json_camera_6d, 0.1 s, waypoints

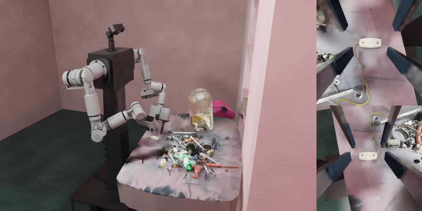R -38 176 1961, 33 56 76, 84 19 -50, 72. L -11 184 2008, -16 98 8, -84 -18 51, 74. Camera 919, 0 -94 -34
{"right": {"position": [-0.038, 0.176, 1.961], "rotation": [0.426, -0.808, 0.406, 0.843, 0.192, -0.503], "gripper": 0.072}, "left": {"position": [-0.011, 0.184, 2.008], "rotation": [-0.512, -0.013, -0.859, -0.844, -0.181, 0.506], "gripper": 0.074}}

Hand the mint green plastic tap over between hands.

{"right": {"position": [-0.038, 0.173, 1.960], "rotation": [0.422, -0.815, 0.398, 0.842, 0.189, -0.505], "gripper": 0.072}, "left": {"position": [-0.010, 0.184, 2.009], "rotation": [-0.512, -0.018, -0.859, -0.843, -0.182, 0.506], "gripper": 0.072}}
